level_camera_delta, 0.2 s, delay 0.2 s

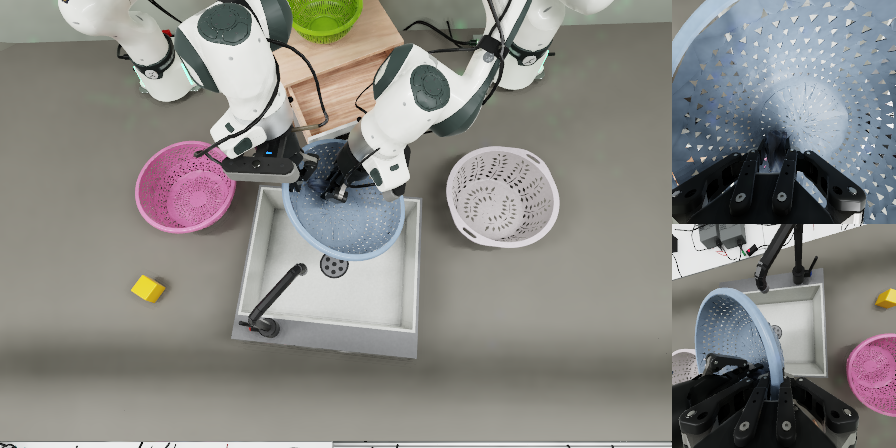R -109 720 344, 12 98 -17, -98 15 13, 12. L -45 782 363, -47 88 -4, -20 -15 -97, 35. Camera 1026, -3 94 34, 100 4 0

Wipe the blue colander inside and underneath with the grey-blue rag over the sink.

R499504502501500501488 L474496447500499496465
